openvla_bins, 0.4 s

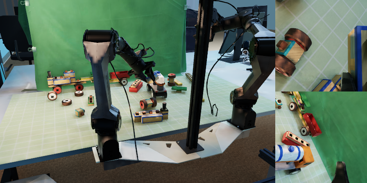R 287 -291 1070, -77 7 64, 21 -92 34, 51. L 58 -62 1040, 61 59 53, 76 -25 -60, 31. Camera 499, 0 -93 -36

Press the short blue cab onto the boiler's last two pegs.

128 128 128 128 128 128 132 112 152 120 151 164 167 49
